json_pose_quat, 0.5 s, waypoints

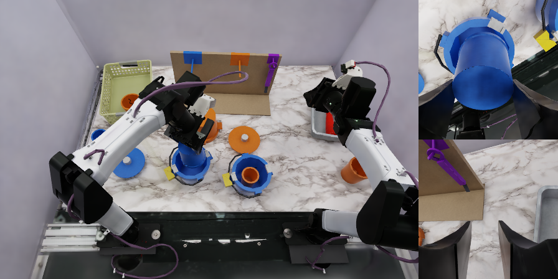R 413 -315 224, 93 11 -34, 0 -95 -31, 35. L 241 99 203, 17 -26 -95, -54 -83 13, 71. Camera -109 44 852, 49 -1 -87, -1 -100 0
{"right": {"position": [0.413, -0.315, 0.224], "rotation": [0.128, -0.814, 0.089, -0.559], "gripper": 0.035}, "left": {"position": [0.241, 0.099, 0.203], "rotation": [0.104, 0.948, -0.273, 0.121], "gripper": 0.071}}

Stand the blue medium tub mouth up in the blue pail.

{"right": {"position": [0.348, -0.240, 0.244], "rotation": [0.359, -0.764, 0.017, -0.536], "gripper": 0.034}, "left": {"position": [0.269, 0.055, 0.244], "rotation": [0.346, 0.893, -0.248, 0.146], "gripper": 0.030}}
